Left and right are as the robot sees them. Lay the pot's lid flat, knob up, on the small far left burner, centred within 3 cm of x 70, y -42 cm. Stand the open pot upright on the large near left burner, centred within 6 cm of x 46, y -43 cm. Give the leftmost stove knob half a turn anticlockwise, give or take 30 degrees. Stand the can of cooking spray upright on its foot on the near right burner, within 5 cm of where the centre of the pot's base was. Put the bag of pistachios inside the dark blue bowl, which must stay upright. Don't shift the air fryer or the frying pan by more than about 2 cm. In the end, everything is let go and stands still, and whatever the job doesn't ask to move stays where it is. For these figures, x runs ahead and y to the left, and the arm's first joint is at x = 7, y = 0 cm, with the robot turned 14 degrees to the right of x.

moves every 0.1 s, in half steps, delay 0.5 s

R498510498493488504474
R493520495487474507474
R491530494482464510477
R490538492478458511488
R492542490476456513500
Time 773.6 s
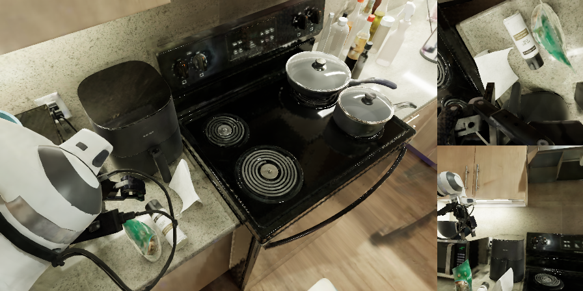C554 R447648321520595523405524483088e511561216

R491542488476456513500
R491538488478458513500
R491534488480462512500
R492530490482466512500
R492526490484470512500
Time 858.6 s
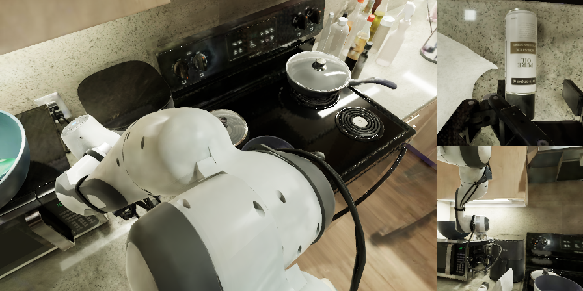C554 R450698337531594485426514435066e505571279

hold
hold
hold
R502520502500500500510
R507538503500500500510
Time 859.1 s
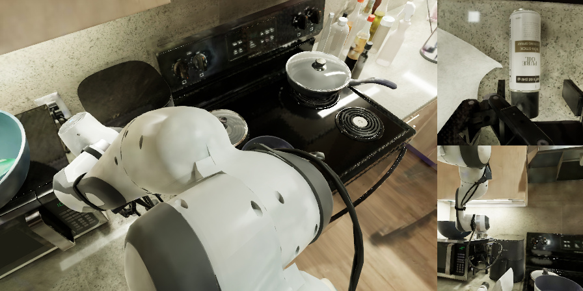C554 R450697339533593486426516435066e505571280

R509560504498502500507
R508578507
R502584508
R498578509501502506500
R494566509501500506500
R490544508504500507500
R490534508504500507500
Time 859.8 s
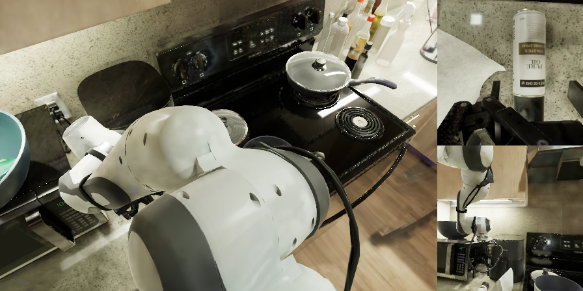C554 R453703339535592485426517435076e505574283

R489528506503500505500
R491526506503500505500
R491526506503500505500
R491526506503500505500
R493526506503500505500
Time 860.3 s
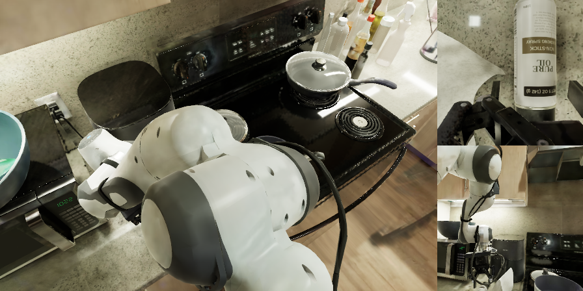C554 R454714340535592484426517435076e505579290

R493526504501500506500
R491522504502500508500
R489516504504500507500
R489510504504500507500
R490506502503500505500
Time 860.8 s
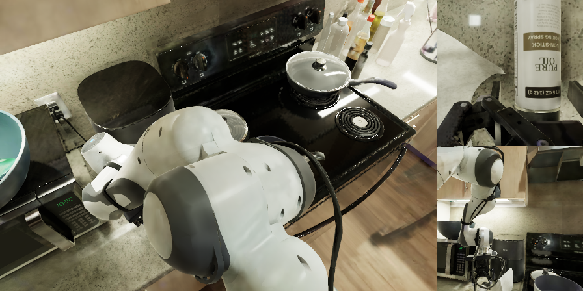C554 R455718340535592484426517435076e505581292

R490506502503500505500
R490506502503500505500
R490506502503500505500
R490506502503500505500
R490506502503500505500
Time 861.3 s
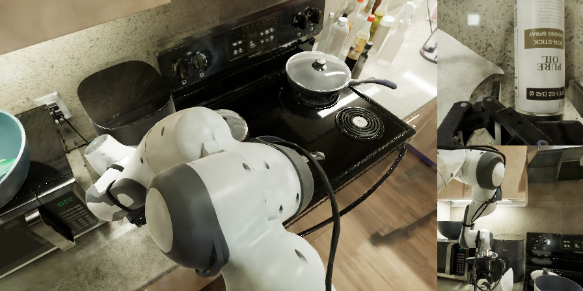C554 R455720340535592484425517436076e505582294

R494504501
R498504498
hold
R501502496
R503500495
R503500495
R503500495
R503500495
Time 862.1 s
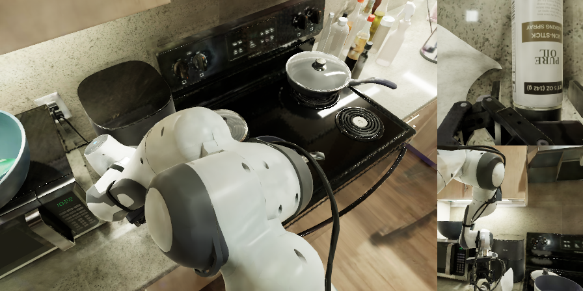C554 R453720341533593485425516436076e505582294

R503500495
R503500495
R503498497
R504498499
R504496499
R504496501
R502496502
R502496502
R502496502
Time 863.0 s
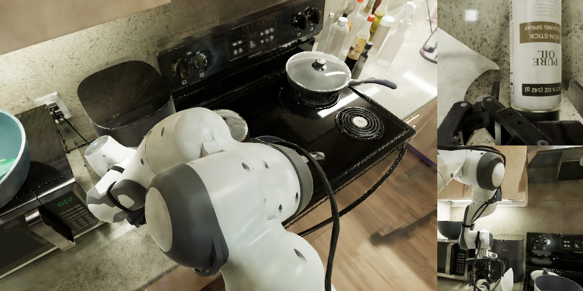C554 R453721341532593485425515436076e505582294

R502496502500500500460
R502496502500500500460
R502496502500500500460
R502496502500500500460
R502496500500500500460
R502496500500500500460
R502496500500500500460
R502496500
R502496500
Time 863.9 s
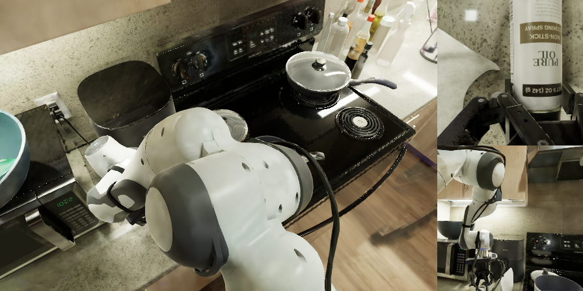C554 R453721341532593485425515436052e505582294

R502496500
R502496500
R500472498502500502490
R497448497503502505490
R492410493506504509490
R489378486506506511490
R494358483507506513490
R503350483509504514490
R521352485512502516490
R535356491514502516490
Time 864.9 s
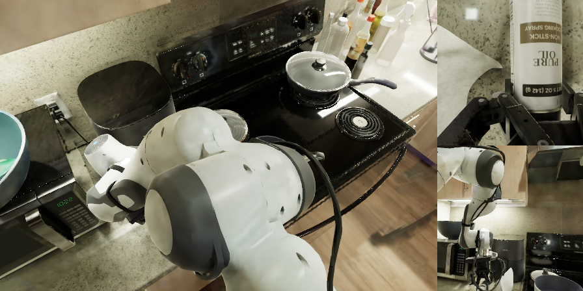C554 R453718342531594486424516437052e505580291

R552372495514500516490
R560386502515498515490
R564402505517496515490
R565412509517496515490
R568422512517496515490
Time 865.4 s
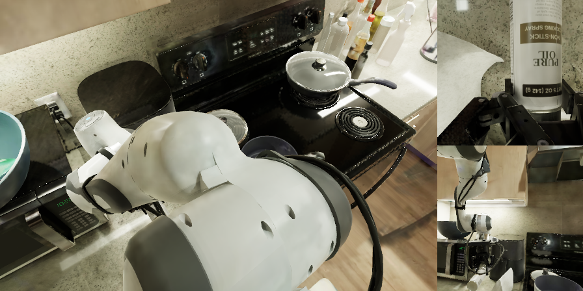C554 R452695341521597489419511443052e506567272

R566428515518494517490
R565432515516494517490
R561436516516494517490
R557438517516492519490
R555440517516492519490
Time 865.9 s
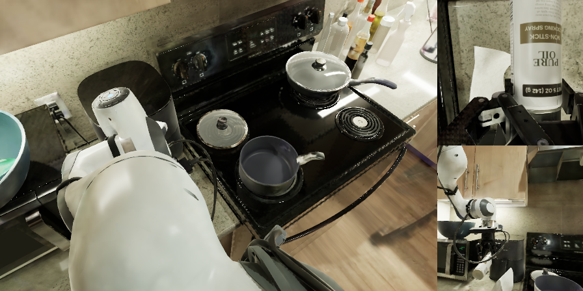C554 R465675343511599498416508446052e499560244

R553444519516492519490
R554446521516494517490
R552450524516494517490
R553452528516494517490
R554456532518496517490
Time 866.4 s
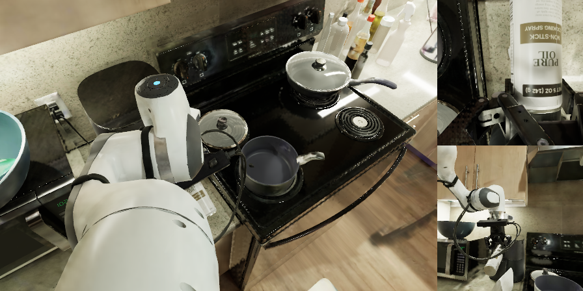C554 R480666347504600507415507448052e496560231

R555460535518496517490
R555464537519498514490
R558466541519498514490
R561470544519500514490
R563472546521500512490
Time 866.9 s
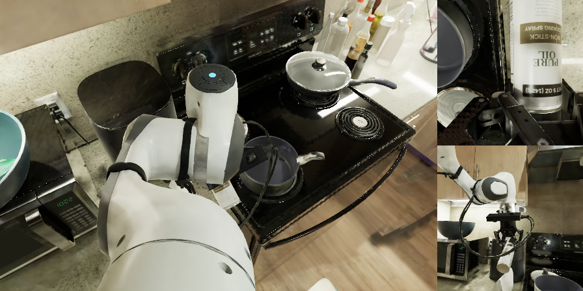C554 R495657351496598517414505450052e497561224

R564476550521502512490
R563480554521502512490
R564488560521504510490
R565492564521504510490
R566498568519504510490
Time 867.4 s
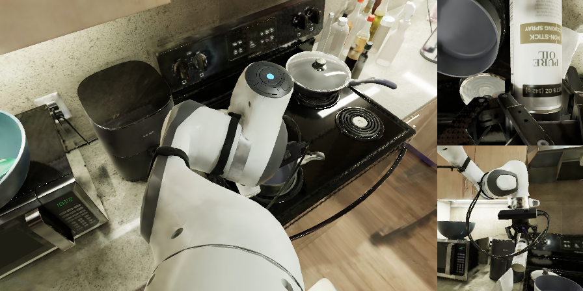C554 R509651357490595530411505454052e500560223

R566500570519504510490
R565498574521506510490
R566496580520506508490
R565494584522504508490
R563494587522504508490
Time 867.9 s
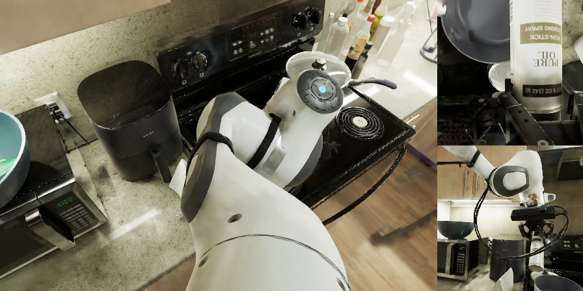C554 R525647364488589544408507461052e503559226

R563496587522504508490
R566498588520506508490
R566498590520506508490
R567498592522506508490
R567498592522504506490
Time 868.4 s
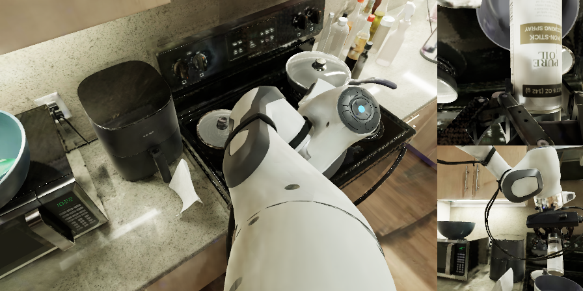C554 R541646373490581558404508472052e508558233

R569500594522504506490
R569500594523506503490
R571500595523506503490
R571500595523506503490
R572500597523506503490
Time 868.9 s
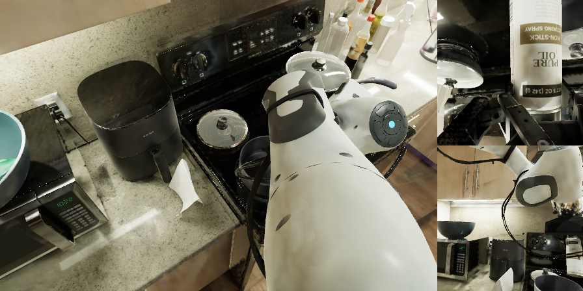C554 R556645382492572569402506482052e514558243

R574502597523506503490
R576502596523506503490
R578506598523506501490
R578506598523506501490
R576510598521504502490
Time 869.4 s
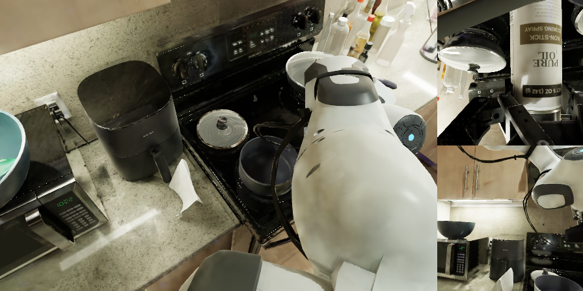C554 R571644392496562579401504491052e519560253

R574512599521504502490
R574516599521502502490
R575518601521502502490
R575522601521502502490e541562596
R575524601520502500490e540566594
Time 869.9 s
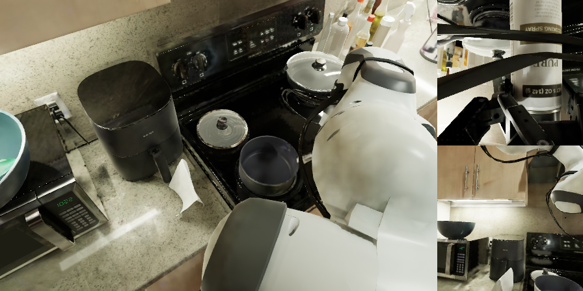C554 R585644400502553585400503501052e524564263

R572528599518502498490
R568532600516502497490
R564536601514502497490
R564538601513502495490
R566542600513502495490
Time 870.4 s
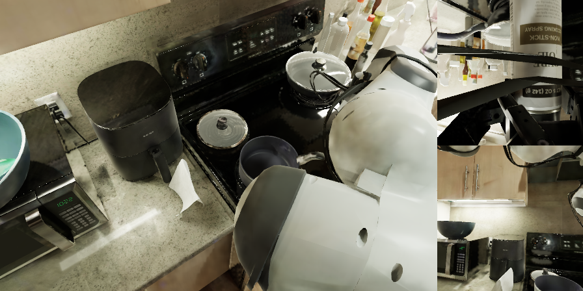C554 R602646410509545589401500510052e531571276

R570546598513502495490
R573548595511504496490
R573550595511504494490
R571554593511506496490
R569558592510506498490
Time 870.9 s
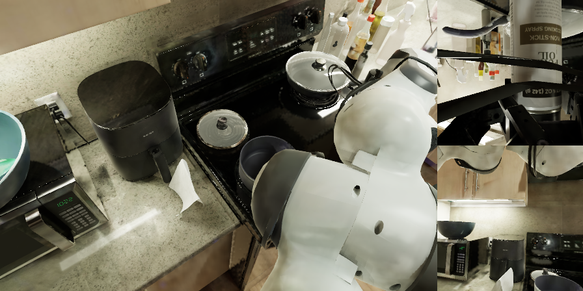C554 R614650419515541590401499516052e536579286

R559572586510506498490
R550584581508506498490
R533594569508504498490
R516592558506500501490
R505584550506498501490
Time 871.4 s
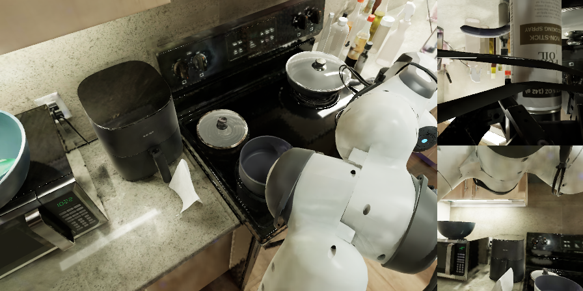C554 R629657430521536591402500522052e543594297

R499558541506498499490
R493548536508498498490
R491542533505498497490
R488542529505496497490
R485544528505494495490
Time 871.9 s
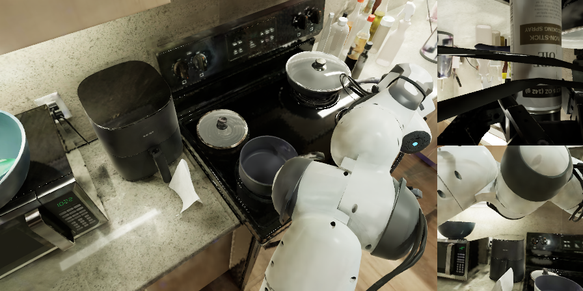C554 R637670436524536590403500526052e548609303

R485544526505494495490
R485542526505494495490
R485540526503494495490
R483540526505494497490
R483534526505494497490
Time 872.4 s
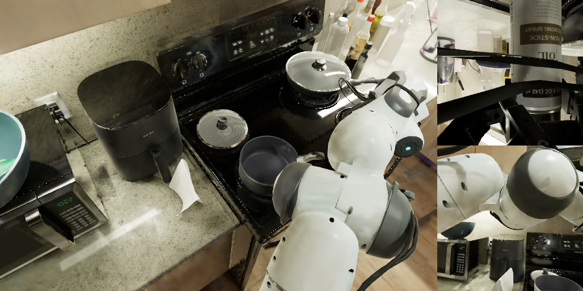C554 R638674437525535590404499527052e550614305

R483530524505494497490
R483524524505494495490
R485520524505494495490
R485520526505494495490
R483520524503494497490
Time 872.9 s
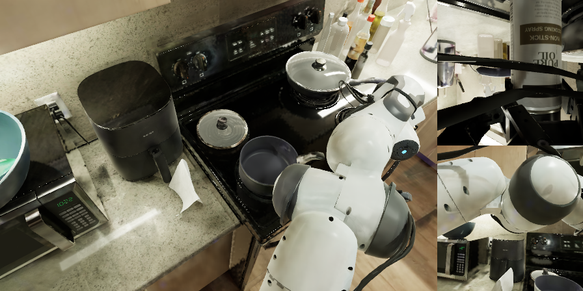C554 R638679437525535590404499528052e550616305

R483522524503494497490
R483524524503494497490
R483524524503494497490
R483524524503494497490
R483524524503494497490
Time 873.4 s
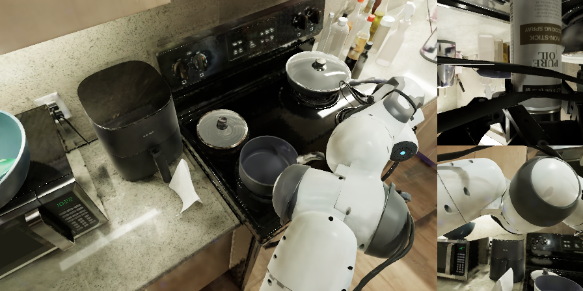C554 R638679437526535590404499528052e550617306

R483524524503494497490
R484522522503494497490
R489514517503494497490
R494508509
R497508505
R497508503
R496508501
R496508501
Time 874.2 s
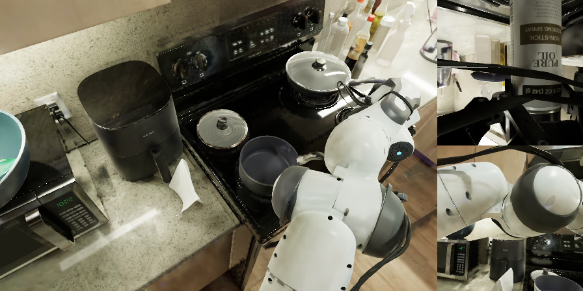C554 R636681440525534591403500526052e550619306

R496508501
R496508501500498500536
R496508501500498500536
R496508501500498500536
R496508499500498500527
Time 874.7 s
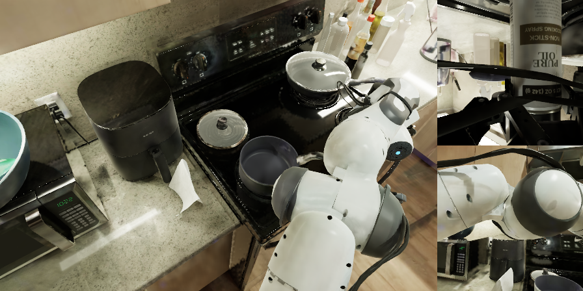C554 R636681440525533591403500526052e550620307

R496508499500498500518
R496508499500498500508
R496506499
R496506499
R496504499
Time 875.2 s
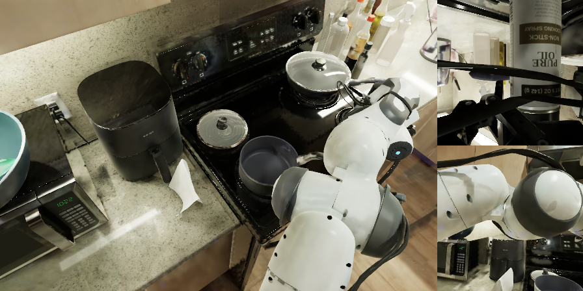C554 R636681440525533591403500526075e550621307

R496504499
R496504499
R496504499
R496504499
R494488491498498502500
R492470483497498503500
R489440468493498504500
R482412453487498505500
R476392436481498508500
R470382425478500511500
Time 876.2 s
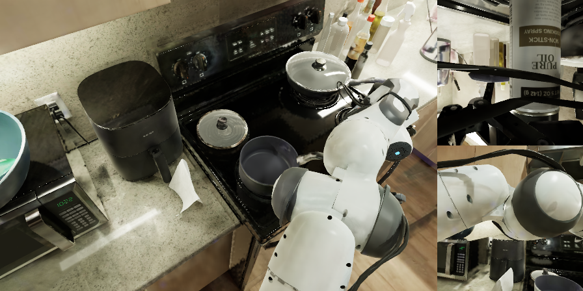C554 R636681440524533591403501526088e550619306

R466382415476502511500
R462386408474502512500
R465428422478504511500
R470466437484504512500
R477500452488504511500
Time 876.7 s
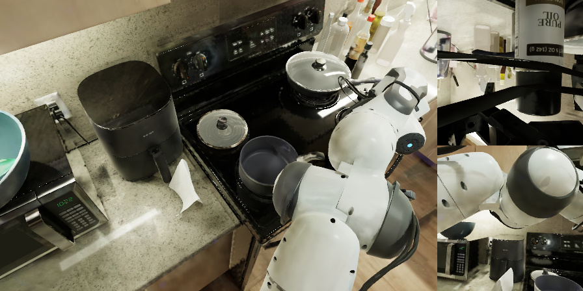C554 R637666437523536590403503524088e548610303

R484516463488504509500
R490514471489504506500
R491506475491504506500
R492498479493504506500
R493496479493504506500
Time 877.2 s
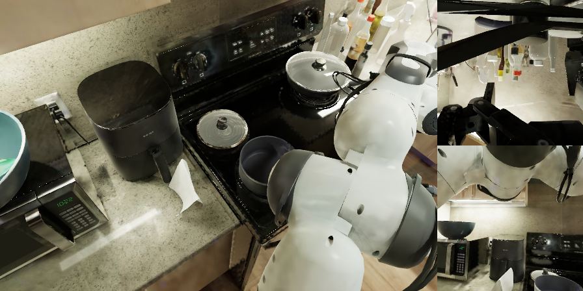C554 R633650429522542588403502523088e544595297

R493496479493504504500
R493496479493504504500
R493496479495504503500
R493496479495504503500
R495496478495504503500
